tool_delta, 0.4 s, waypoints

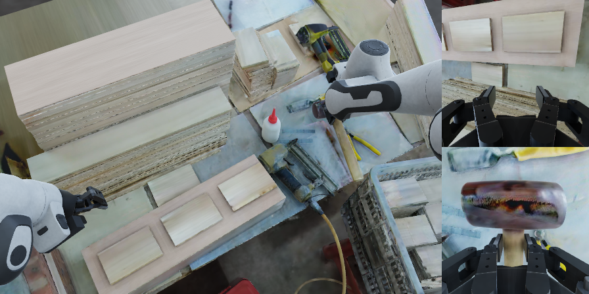R 375 1000 634, 0 100 0, 98 0 20, 28. L -303 828 266, 27 94 22, -81 34 -47, 55. Camera 1097, 0 88 47, 100 0 0

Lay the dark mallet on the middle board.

R492493441500500500473 L500500500500500500501
